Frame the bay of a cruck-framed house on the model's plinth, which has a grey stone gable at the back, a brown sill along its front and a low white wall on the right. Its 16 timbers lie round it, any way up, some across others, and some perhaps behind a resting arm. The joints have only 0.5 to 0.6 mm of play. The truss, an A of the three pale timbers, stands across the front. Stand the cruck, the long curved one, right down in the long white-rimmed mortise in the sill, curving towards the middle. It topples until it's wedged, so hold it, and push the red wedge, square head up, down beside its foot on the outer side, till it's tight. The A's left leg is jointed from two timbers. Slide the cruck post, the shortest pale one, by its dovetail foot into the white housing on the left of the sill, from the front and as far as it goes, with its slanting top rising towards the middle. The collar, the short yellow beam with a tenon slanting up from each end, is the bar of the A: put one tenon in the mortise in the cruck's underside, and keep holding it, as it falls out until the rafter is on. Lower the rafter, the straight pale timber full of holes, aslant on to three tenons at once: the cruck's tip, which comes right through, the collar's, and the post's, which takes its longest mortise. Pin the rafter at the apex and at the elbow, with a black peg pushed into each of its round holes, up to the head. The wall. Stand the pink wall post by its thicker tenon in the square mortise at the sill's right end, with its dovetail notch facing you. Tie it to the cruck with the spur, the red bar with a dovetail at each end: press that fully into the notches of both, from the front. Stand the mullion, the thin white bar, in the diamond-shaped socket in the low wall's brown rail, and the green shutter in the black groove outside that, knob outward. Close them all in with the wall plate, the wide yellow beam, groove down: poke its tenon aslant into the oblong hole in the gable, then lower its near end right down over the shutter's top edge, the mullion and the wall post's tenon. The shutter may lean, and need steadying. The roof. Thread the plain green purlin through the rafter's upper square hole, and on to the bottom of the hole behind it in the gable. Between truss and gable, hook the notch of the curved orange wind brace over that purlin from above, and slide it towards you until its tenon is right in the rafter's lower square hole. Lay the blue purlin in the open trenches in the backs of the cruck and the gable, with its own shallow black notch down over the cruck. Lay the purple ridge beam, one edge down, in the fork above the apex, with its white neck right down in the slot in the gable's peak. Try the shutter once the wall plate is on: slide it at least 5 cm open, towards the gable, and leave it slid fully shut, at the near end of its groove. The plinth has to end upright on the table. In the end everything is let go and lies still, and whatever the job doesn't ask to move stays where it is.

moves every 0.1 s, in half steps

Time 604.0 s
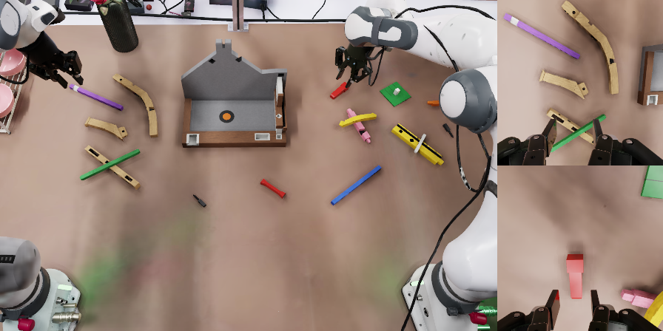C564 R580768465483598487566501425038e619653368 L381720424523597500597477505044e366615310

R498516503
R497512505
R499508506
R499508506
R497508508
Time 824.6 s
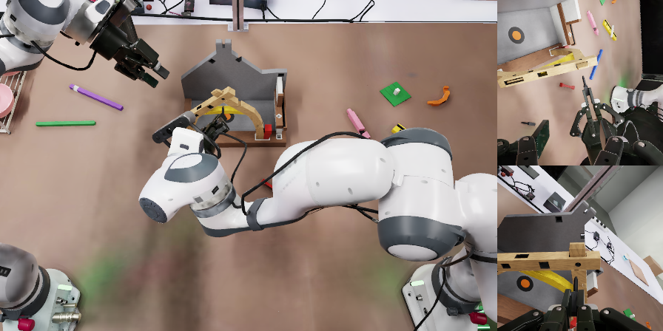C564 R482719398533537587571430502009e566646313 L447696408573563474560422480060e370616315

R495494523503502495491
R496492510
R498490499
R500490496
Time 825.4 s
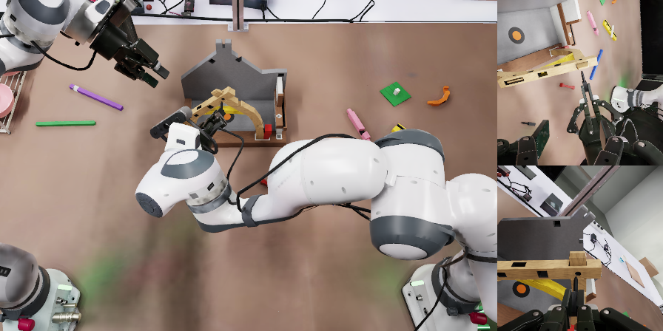C564 R481719401535535587570429501009e564648314 L447696408573563474560422480060e370616315

R503500495
R505500496
R506500499
R506500499
R506500499
R506500499
R506500499
R506500499
R504498498
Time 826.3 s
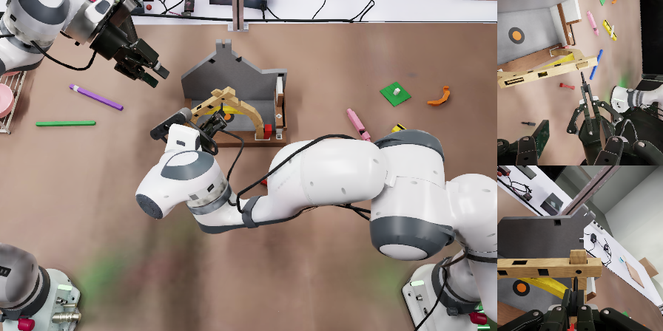C564 R481719401535535587570428501009e564648314 L447696408573563474560422480060e370616315

R503496499
R503496499
hold
hold
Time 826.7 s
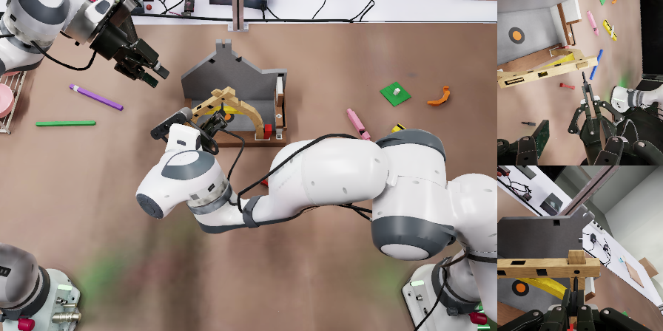C564 R482718400535535587570428501009e565648314 L447696408573563474560423480060e370616315

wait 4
R500502504
R501500510
R500500514
R501500517
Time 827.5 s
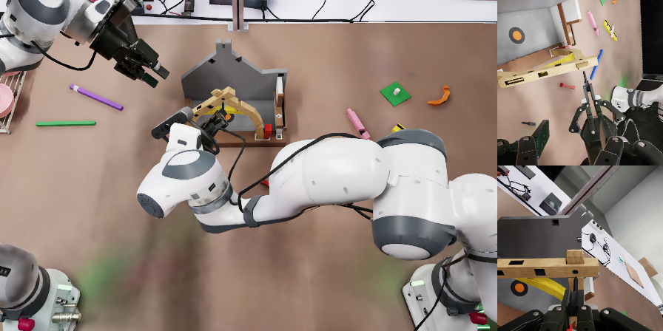C564 R482718401535535587570428500009e565647314 L447696408573563474560423480060e370616315

R500502519
R497502519
R494502520
R494502520
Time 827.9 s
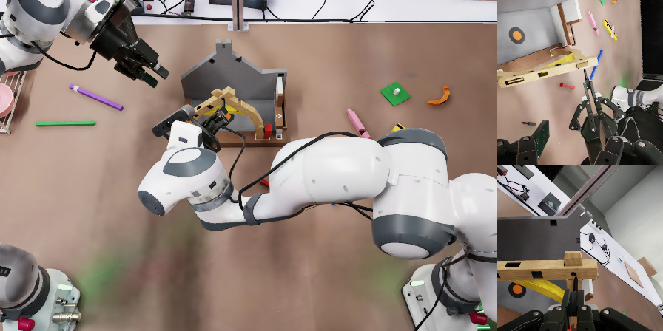C564 R483718402536534587570428500009e565647314 L447696408573563474560423480060e370616315

R494502525
R493502526
R492502524
R490502520
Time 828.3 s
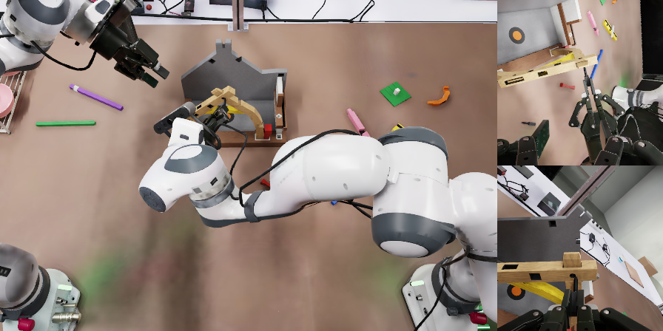C564 R483718404536535587570429500009e565647315 L447696408573563474560423480060e370616315

R490502515
R490500512
R490500512
R490500512
R490500512
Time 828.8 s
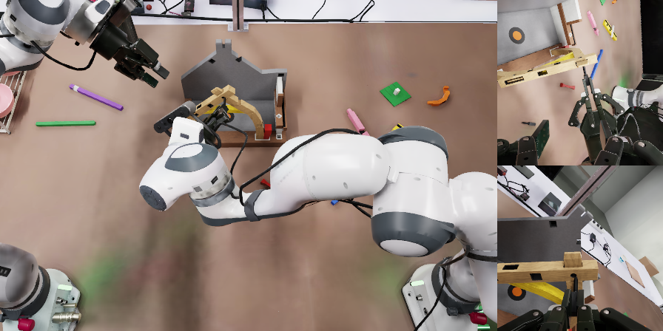C564 R483718405535535587570429500009e565647315 L447696408573563474560423480060e370616315

R491500511
R493500507
R492500505
R493502503
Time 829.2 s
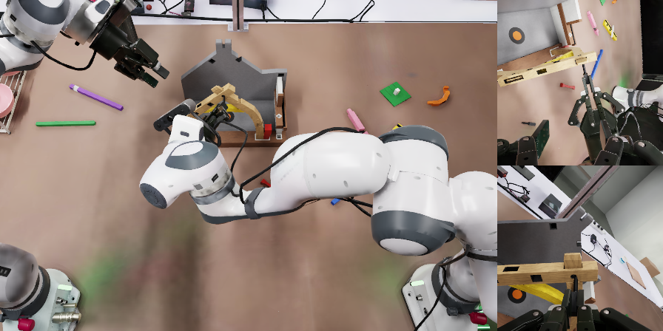C564 R483718406535535587571429501009e565647316 L447696408573563474560423480060e370616315

R494502501
R494504501
R497506501
R497506501
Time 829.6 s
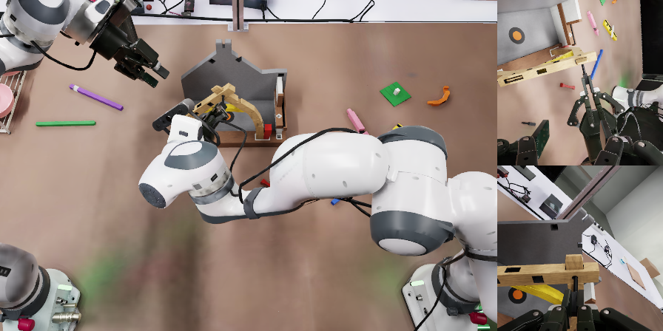C564 R482718406534535587570429501009e565648316 L447696408573563474560423480060e370616315

hold
hold
hold
R503496499
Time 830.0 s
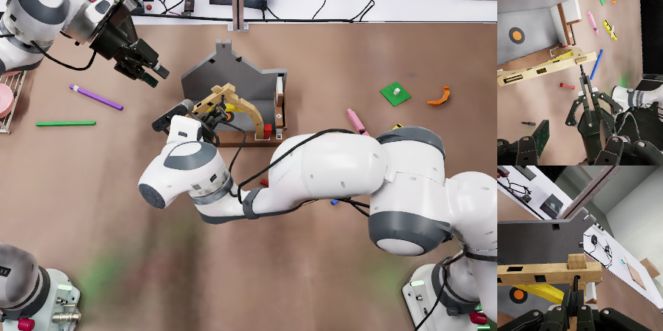C564 R482718406535535587570429501009e564649316 L447696408573563474560423480060e370616315

R504496498
R504498498
R504498498
R504498498
R504498498
R503498502
R502498504497502501491
R502498508496500500491
R503498511494500501491
R500500512493500500491
R500500512492498502491
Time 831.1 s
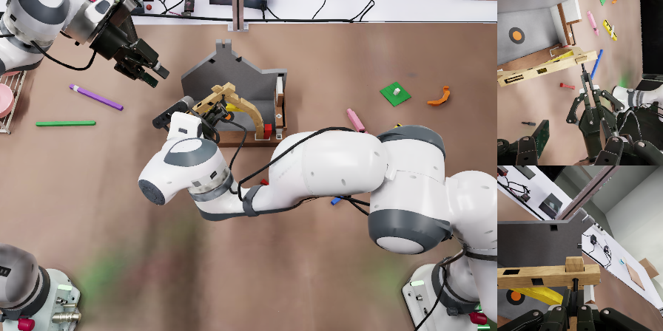C564 R482718408535535587569428501009e565649317 L447696408573563474560423480060e370616315

R499500509492498502491
R499500506493500503491
R499500502495500504491
R498500499495500504491
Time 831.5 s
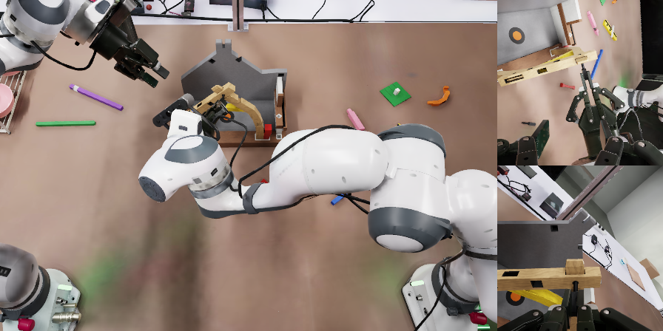C564 R482718409535536587569428502009e565649317 L447696408573563474560423480060e370616315

R498500499495500504491
R499500502495500504491
R500502504495500504491
R500502507495500504491
R501500510493500503491
R500500512
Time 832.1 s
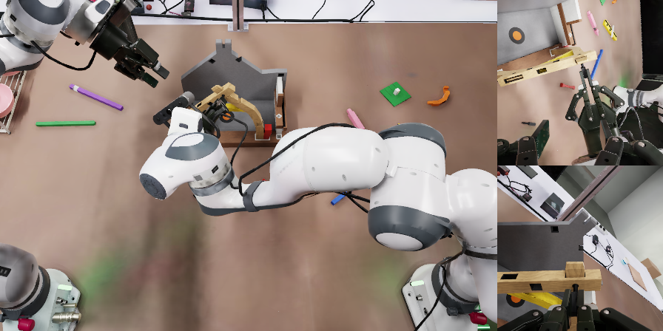C564 R482718410534537586570428503009e565649318 L447696408573563474560423480060e370616315

R500500514
R500500514
R501500517
R502500515
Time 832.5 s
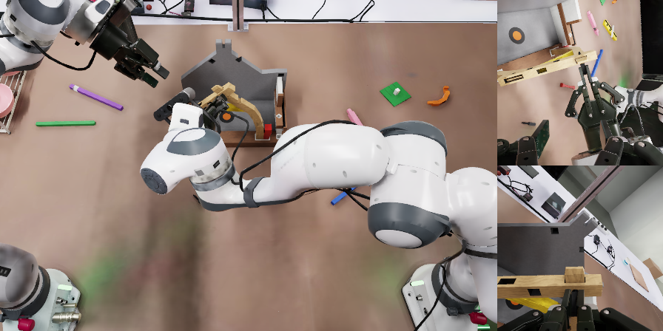C564 R482718412534538586570429504009e565649319 L447696408573563474560423480060e370616315

R500500514
R500500512
R500500507
R500502507
R500502507
R500502507
R500502507
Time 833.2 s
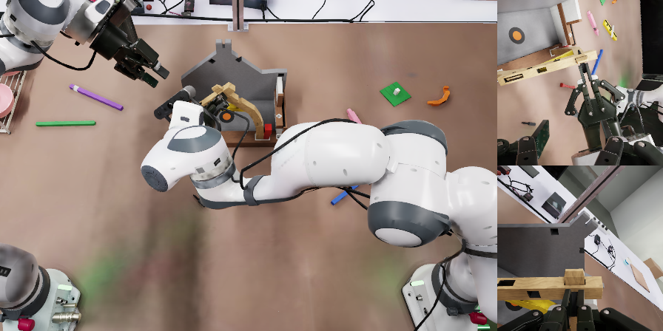C564 R482718413534538586570429504009e565649319 L447696408573563474560423480060e370616315

R500502507
R500502507
R500502507
R501502506
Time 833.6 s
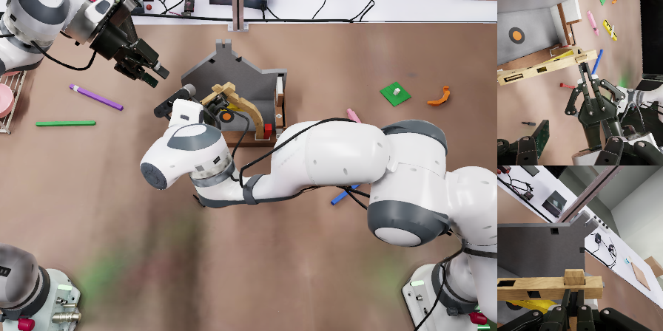C564 R482718413534539585570429505009e565649320 L447696408573563474560423480060e370616315

R500502504
R500502504
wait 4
R502502501500498500514
R502502501500498500512
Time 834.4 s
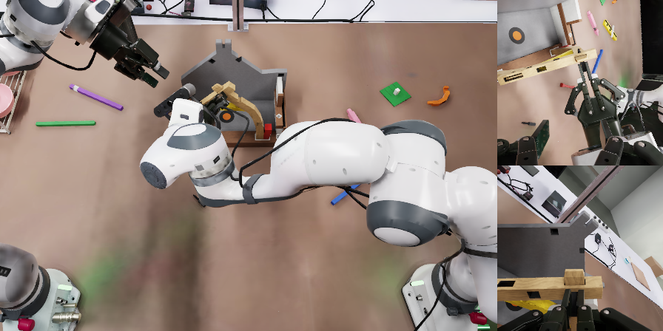C564 R482718414534539585570429505014e565649320 L447696408573563474560423480060e370616315

R502502501500498500512
hold
R501502494
R501502494
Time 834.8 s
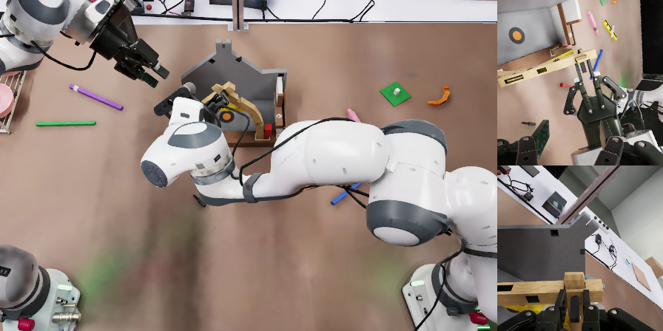C564 R482718415534539586570429505021e565649320 L447696408573563474560423480060e370616315

R501502494
R501502494
R501502494
R501502494
R501502494
R499498487
R494492480
R490486470
R488480462
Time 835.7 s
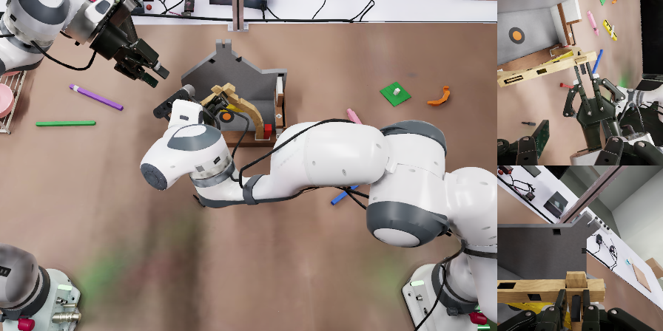C564 R481718413533539586570429506021e565649319 L447696408573563474560423480060e370616315

R488478462
R491476461
R495474464
R495472466
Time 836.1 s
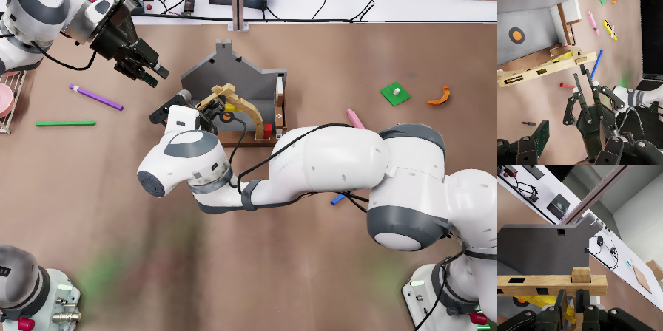C564 R479718410532539586570429506021e565649318 L447696408573563474560423480060e370616315

R497472467
R497472467
R497472467
R498476470
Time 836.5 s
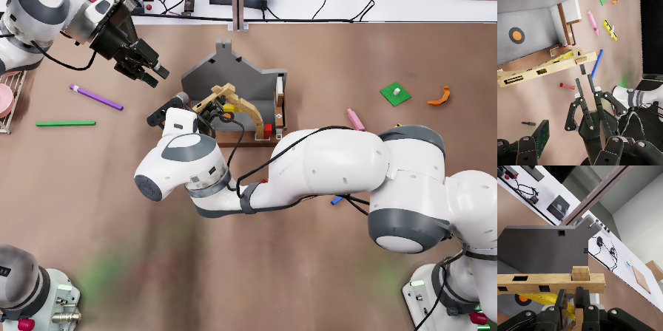C564 R478716407532538587570429506021e565649317 L447696408573563474560423480060e370616315

R499478476
R501482479497506501500
R503482483497506501500
R503484483497506501500
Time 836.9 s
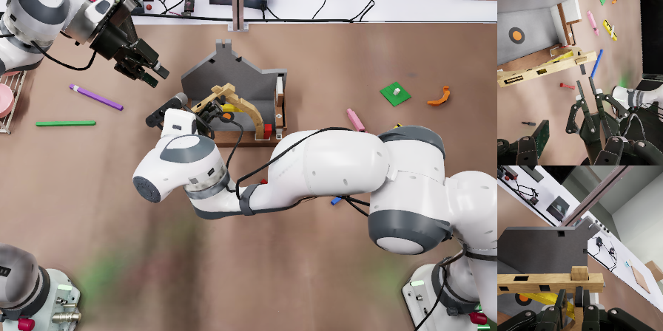C564 R478715407532538587570429506021e564649316 L447696408573563474560423480060e370616315

R503486483
R502488485
R500492488
R501496494
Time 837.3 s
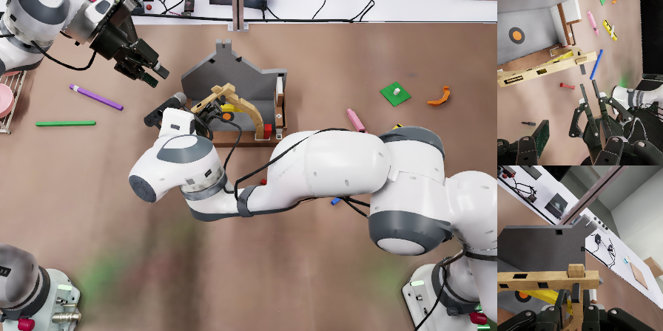C564 R478714405534539586570429505021e564649316 L447696408573563474560423480060e370616315

hold
hold
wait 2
R500490481 L501482498497494505500
R498482458 L502464497493486512500
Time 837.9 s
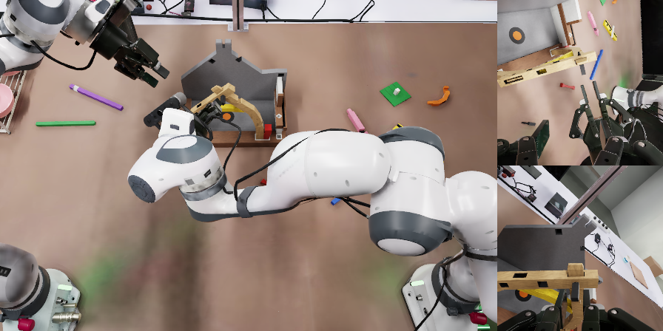C564 R478713404534540585570429505021e565648316 L447696408573564475561423481060e370616315

R511474448 L503458488487478520500
R528472444499500502500 L505456477485472528500
R558476456489502510500 L509478463484468530469
R587480467481504519500 L513500454484468530469
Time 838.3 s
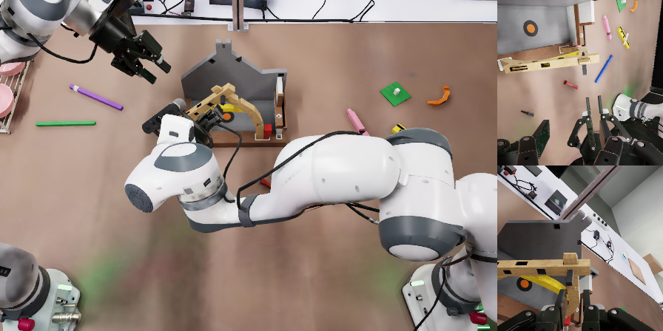C564 R480710396535542584570429506021e568644313 L449691407567571478572430495051e371615310

R583486481483504520500 L510514454489474521471
R591490491480504525539 L509540444489476521486
R596498494477506528539 L509558437489476521500
R598504495477506528539 L508566434486474522500
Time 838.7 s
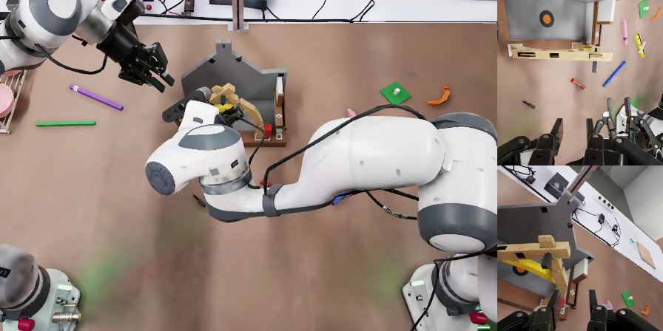C564 R492707395534554577577437511041e579632313 L452695402562576480579439508029e371614306

R604504497477506528525 L510572428489476521500
R605502495476506530513 L509576425489476521500
R607502494476506530500 L507578424489476521500
R580502493485504524500 L501556442493482515500
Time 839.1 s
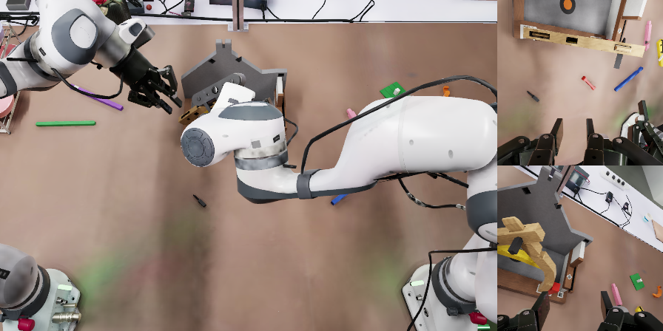C564 R506706396530567568584448515060e594623312 L455706393556581481583448521029e372614302

R581500494485504524500 L500558443495482516500
R581504494483504523500 L500560443495482516500
R591504498480504525500 L503572436493480519500
R573502501484502518500 L499554445494484513500
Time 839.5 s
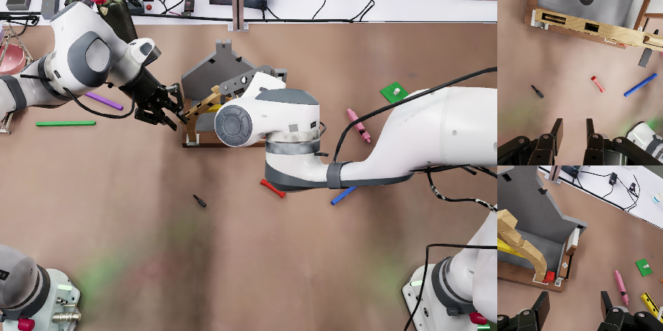C564 R517707395525576560589458516060e605618310 L458715387552584481584454529029e373614301

R578498504483502520500 L499558445493484515500
R582496502482502522500 L499562445493482515500
R591498503478502524500 L502572440492480516500
R573496504486500519500 L500558451496484514500
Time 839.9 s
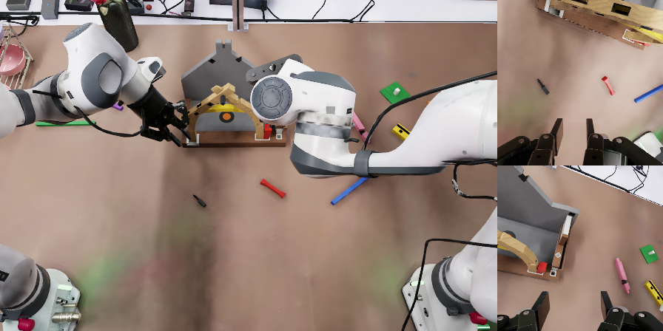C564 R529706396520584551593467517060e616615307 L459724381547586481585461537029e374614300

R578494504486502519500 L503564450493484515500
R581496499483502523500 L504568453492482516500
R590498500480504525500 L507582448490480520500
R569498503486502519500 L504568460493484515500
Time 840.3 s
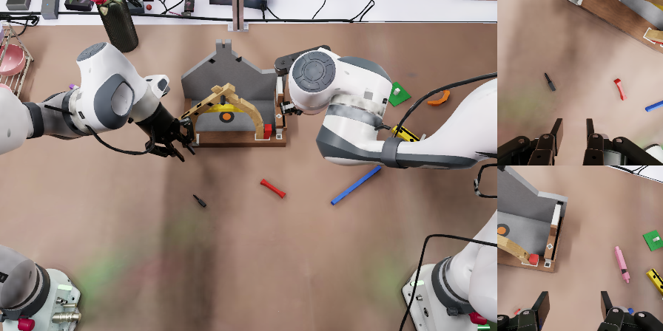C564 R540706397513590542596478517060e626614304 L461732374543589482584469544029e375614300

R575496505486502519500 L507574459490484515500
R575496500484502521500 L506580461489482517500
R586498502481504523500 L507590455487478520500
R568496505487502520500 L503572464491484518500
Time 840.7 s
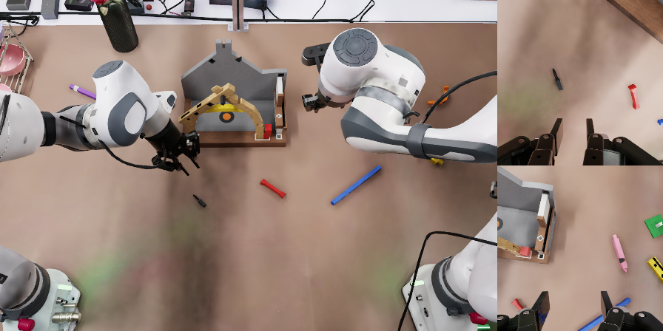C564 R552706398507594532598487516060e635614301 L463742369537591480582478553029e378615305

R572494505487502520500 L505574465491482518500
R574496502486504522500e557508462 L503576469488480519500
R585498504482504524500e558510463 L505584465486476522500
R567496507488504519500 L501568472489482517500
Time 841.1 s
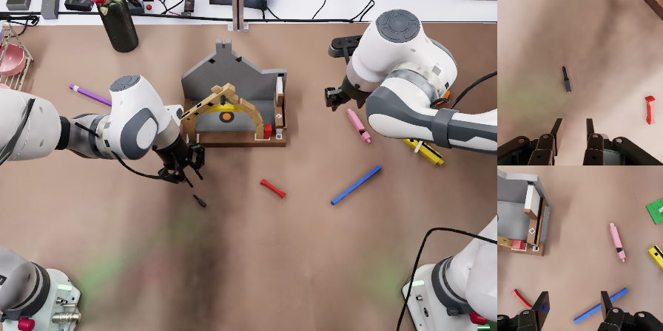C564 R563707399499597522599498515060e642615297 L464752365531593478578488561029e381617310

R573496508487504520500 L503566476490484515500
R573498504486506522500 L503562483490484515500
R585502504481506523500 L505564484491480518500
R597506504480508525500 L509564486491484514500
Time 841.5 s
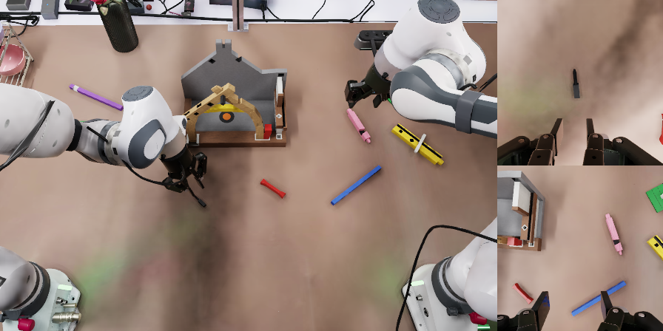C564 R573708400490599513599509512060e648616296 L465760362526594477574496567029e384619316

R602508503477508526500 L512562489494488510500
R598508502477508526500 L508560491495492508500
R587516500483506520500 L505546496496494507500
R573522501489504514500 L501530498497496505500
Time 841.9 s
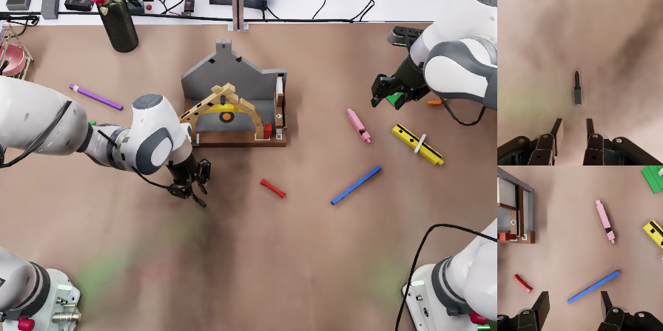C564 R588711401479598502598521506060e653617295 L466766361524594475572500569029e387621322

R558524498494504510500 L500518500
R540520497496502507500 L497510501
R527520495e500500488 L496508500
R518518497e496500491 L494510499
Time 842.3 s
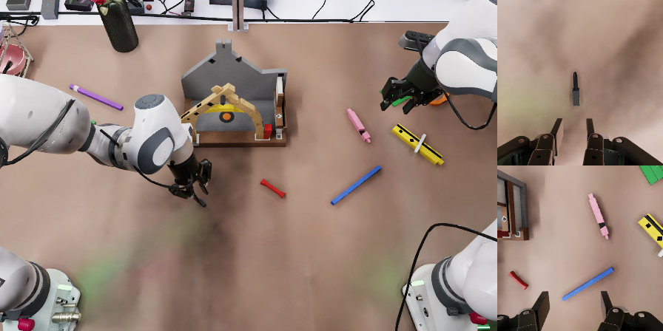C564 R594715401476597498597524505060e655618295 L467767361524594475572501570029e387622323

R516520501 L495508497
R513520506 L495508497
R511520509 L497506498
R510520511 L497504498
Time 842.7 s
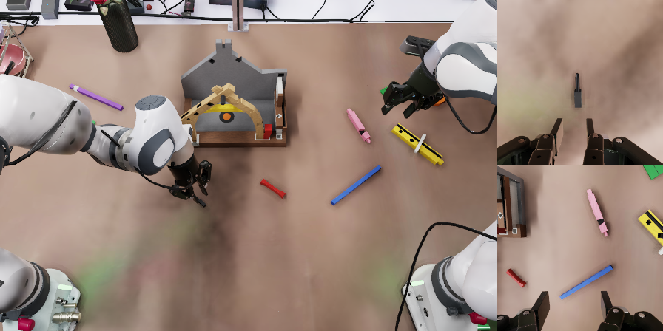C564 R595717399475597497597525505060e655618295 L466768361523594475571502570029e388622323

R510522514
R512522515
R511516516
R511512516
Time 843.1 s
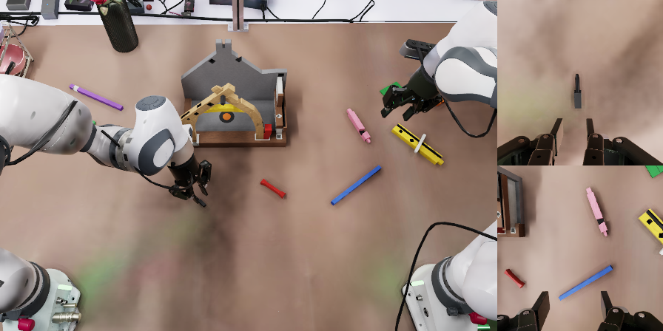C564 R595719399475597497597525505060e655618295 L466768361523594475571502570029e388622324

R510508518
R510506518
R510506518
R510506518
R509506515
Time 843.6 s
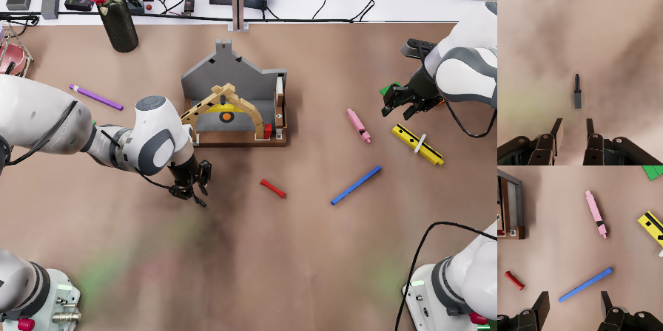C564 R596719400475597499597525505060e654618295 L466768361523594475571502570029e388622324

R505506510
R501506506
R498504503
hold
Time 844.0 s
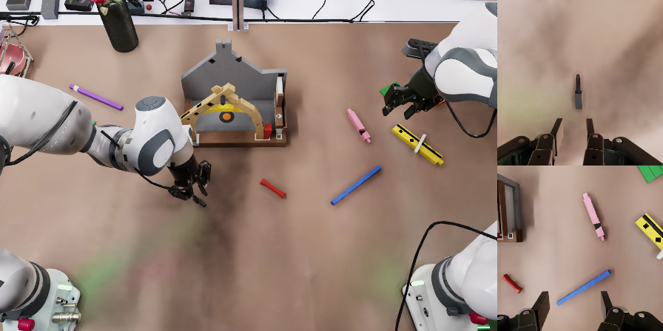C564 R597721401475597499597525504060e654617295 L466768361523594475571502570029e388622324

hold
R498496499
R498496499
R500496500
